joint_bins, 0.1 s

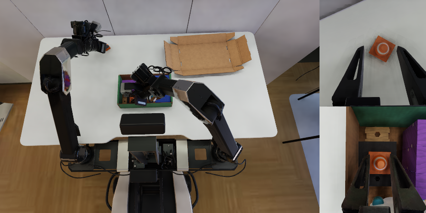R joints 52 127 -84 15 25 -33, 248 89 42, -1 62 -78, 100 2 1, 27. L joints -4 136 -100 15 -13 14, 553 254 38, 60 -25 -76, -39 -92 0, 44. Camera -48 -36 820, 31 0 -95, -1 -100 0

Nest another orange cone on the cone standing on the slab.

128 128 128 128 128 128 68 128 130 126 128 128 128 119
